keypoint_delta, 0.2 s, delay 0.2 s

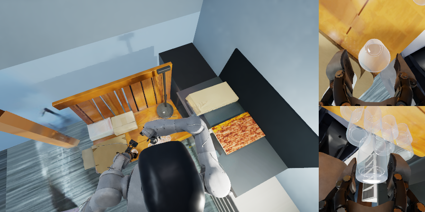R -33 1174 233, 15 98 -11, 59 0 81, 51. L -235 1290 157, 19 91 37, 89 1 -46, 75. Camera 1359, -1 91 42, 100 1 0

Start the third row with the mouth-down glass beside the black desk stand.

R500505500484500481513500520 L503516502466499520535500484
